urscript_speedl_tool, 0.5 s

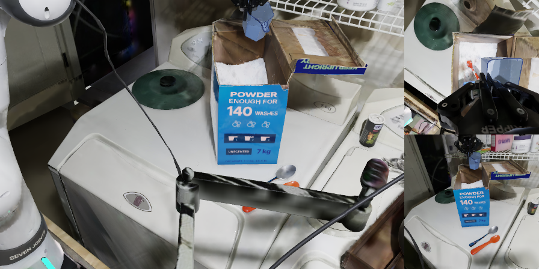R 111 375 907, -3 98 18, 100 1 8, 2. Camera 706, 0 64 77, 100 0 0

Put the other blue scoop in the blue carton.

speedl(in_tool([-0.024, 0.001, 0.131, 0.00, 0.00, 0.00]), a=5)
rq_move(255)
